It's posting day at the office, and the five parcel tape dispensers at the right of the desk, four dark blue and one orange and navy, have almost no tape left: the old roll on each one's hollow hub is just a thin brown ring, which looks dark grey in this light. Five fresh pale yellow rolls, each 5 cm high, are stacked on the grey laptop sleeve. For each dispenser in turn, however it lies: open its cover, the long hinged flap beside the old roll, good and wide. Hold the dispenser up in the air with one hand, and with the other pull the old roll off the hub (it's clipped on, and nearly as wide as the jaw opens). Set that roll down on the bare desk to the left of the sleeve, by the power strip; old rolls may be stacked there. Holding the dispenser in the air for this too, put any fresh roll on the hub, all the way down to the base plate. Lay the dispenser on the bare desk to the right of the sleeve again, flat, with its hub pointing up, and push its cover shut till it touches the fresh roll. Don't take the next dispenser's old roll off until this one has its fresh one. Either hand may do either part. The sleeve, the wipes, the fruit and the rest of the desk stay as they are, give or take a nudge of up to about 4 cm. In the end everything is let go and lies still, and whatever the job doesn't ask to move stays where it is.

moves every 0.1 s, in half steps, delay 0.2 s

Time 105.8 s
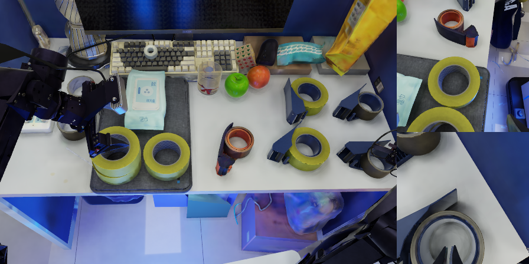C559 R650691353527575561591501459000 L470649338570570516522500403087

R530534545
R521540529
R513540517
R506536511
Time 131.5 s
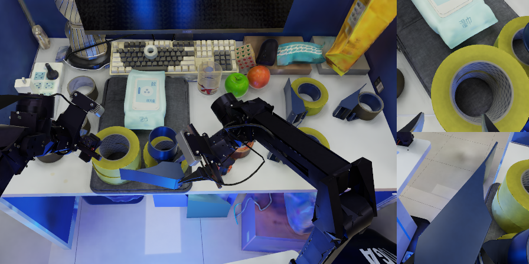C559 R497674322421549462456499590040 L448670343534579551584499446047

L503548546
L504542542
L501530533
L502526523
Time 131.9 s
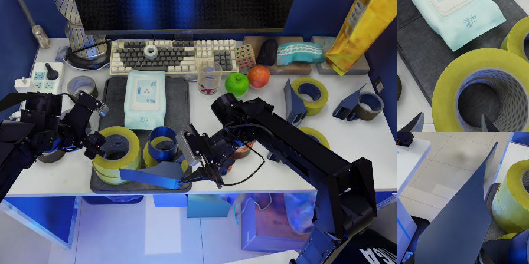C559 R497674322421549462456499590040 L449678349534580550584498446047

L503524517
L502526513
L503522507
L503518505
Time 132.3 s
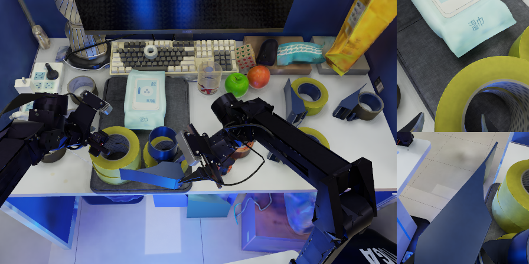C559 R497674322421549462456499590040 L449682353534579551584499446047

L503518505
L501520504
L501520504
L501520504
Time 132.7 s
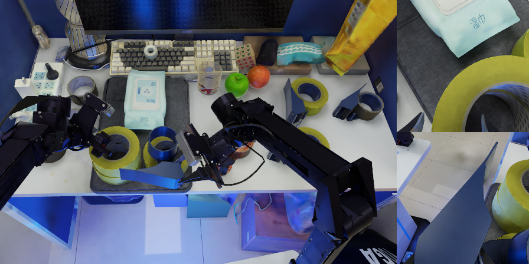C559 R497674322421549462456499590040 L450685353534579551584499446047

L501514504
L502508502498498500460
L500504502498498500460
L500504500500498500468
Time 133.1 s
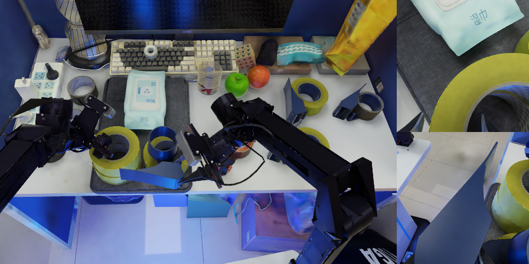C559 R497674322421549462456499590040 L450687354534579551584499446033

L500504500500500498473
L500504502500500498473
L500502502500500498473
hold
